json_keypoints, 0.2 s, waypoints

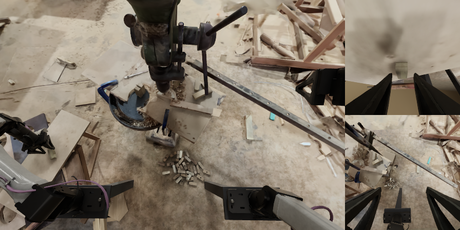R 274 -359 315, 48 -2 -88, -2 -100 1, 90. L 189 637 -195, -37 -20 -91, 49 -87 -1, 42. Camera 96 -15 612, 35 0 -94, 1 -100 1
{"right": {"points": [216.0, -356.9, 420.2, 274.6, -303.9, 314.5, 272.5, -413.5, 315.4]}, "left": {"points": [233.4, 660.8, -86.5, 204.6, 609.9, -195.7, 173.9, 663.8, -195.2]}}

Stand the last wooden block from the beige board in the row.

{"right": {"points": [215.9, -356.8, 420.3, 274.6, -303.8, 314.7, 272.5, -413.4, 315.4]}, "left": {"points": [231.4, 665.2, -94.2, 205.7, 613.5, -203.9, 173.7, 667.1, -204.0]}}
